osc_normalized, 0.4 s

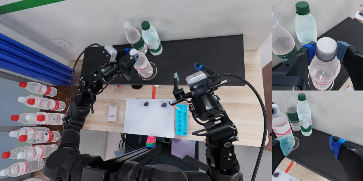R 321 -195 422, 88 40 -25, 41 -91 1, 55. L 414 -4 379, 69 -66 -29, -69 -72 1, 30. Camera 151 -212 897, 20 34 -92, 8 -94 -33

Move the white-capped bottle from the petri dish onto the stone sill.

[0.000, 0.000, 0.000, 0.000, 0.000, 0.000, -0.20, -0.004, 0.001, 0.053, 0.045, 0.047, -0.013, 1.00]
